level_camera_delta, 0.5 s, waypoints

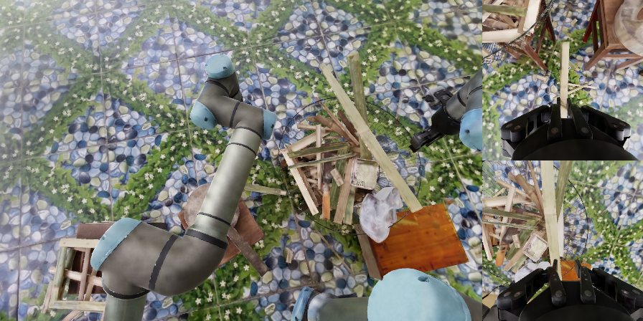R 538 720 246, 7 98 -17, 93 0 38, 42. L -2 891 382, 18 97 -14, -86 9 -50, 16. Camera 1180, 0 96 27, 100 0 0

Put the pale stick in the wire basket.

R500500500500500500499 L596402416495436517484
